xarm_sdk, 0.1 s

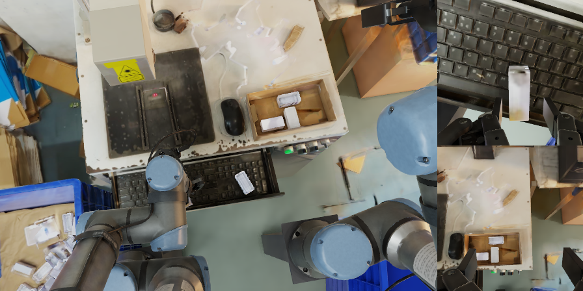R 382 -336 502, 47 -1 -88, 1 -100 2, 87. L 209 89 -7, -4 -3 -100, 27 -96 2, 46. Camera 78 8 1013, 25 -4 -97, -17 -99 0
right.set_servo_cartesian([381.9, -336.0, 501.7, 179.0, -27.8, 1.2])
right.set_gripper_position(849)
left.set_servo_cartesian([208.5, 88.9, -6.7, 178.9, 2.6, 15.4])
left.set_gripper_position(443)

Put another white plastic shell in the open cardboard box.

right.set_servo_cartesian([381.8, -336.0, 501.8, 179.0, -27.8, 1.1])
left.set_servo_cartesian([208.1, 92.0, -13.1, 178.6, 2.9, 16.1])
left.set_gripper_position(438)
